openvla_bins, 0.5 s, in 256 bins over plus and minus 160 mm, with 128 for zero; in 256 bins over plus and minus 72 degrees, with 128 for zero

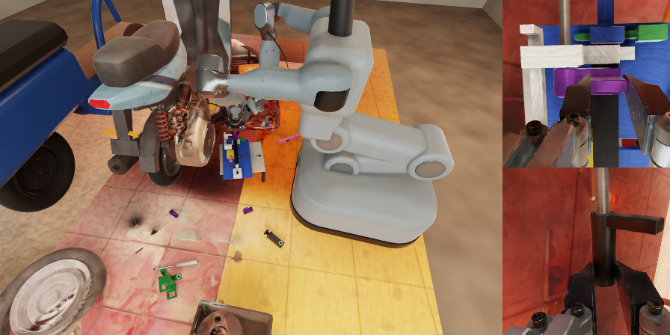R -127 -275 1482, -76 45 47, -64 -46 -61, 15. L -90 -181 1371, -7 39 92, 100 -4 9, 22. Camera 1126, 0 -65 -76

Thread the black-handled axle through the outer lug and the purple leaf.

128 132 125 128 128 128 0 128 128 128 128 128 128 0
